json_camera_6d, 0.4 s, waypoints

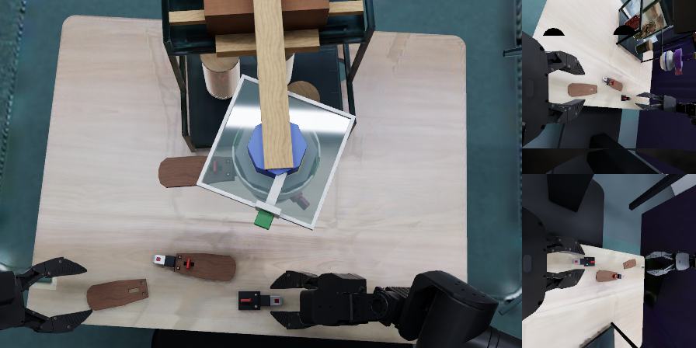R 33 218 1123, -64 15 75, 0 -98 19, 38. L -306 203 1115, 69 1 72, 19 96 -19, 64. Camera 1206, 0 -20 -98
{"right": {"position": [0.033, 0.218, 1.123], "rotation": [-0.769, -0.120, -0.627, -0.004, -0.981, 0.193], "gripper": 0.038}, "left": {"position": [-0.306, 0.203, 1.115], "rotation": [0.696, -0.266, -0.667, 0.188, 0.964, -0.188], "gripper": 0.064}}

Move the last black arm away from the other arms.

{"right": {"position": [0.033, 0.218, 1.123], "rotation": [-0.769, -0.121, -0.627, -0.004, -0.981, 0.193], "gripper": 0.036}, "left": {"position": [-0.309, 0.217, 1.128], "rotation": [0.688, -0.268, -0.675, 0.188, 0.963, -0.191], "gripper": 0.064}}
